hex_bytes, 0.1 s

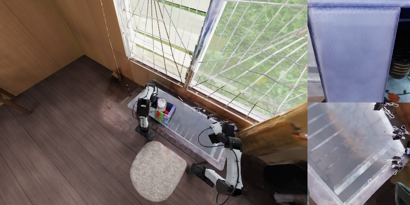R 482 886 257, 17 88 44, 89 -33 31, 87. L -29 1039 650, -1 100 0, 84 1 -54, 32. Camera 1156, 0 85 52, 100 0 0

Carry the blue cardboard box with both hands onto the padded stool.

88C79B8288258176D42228058527F9802802831FFF
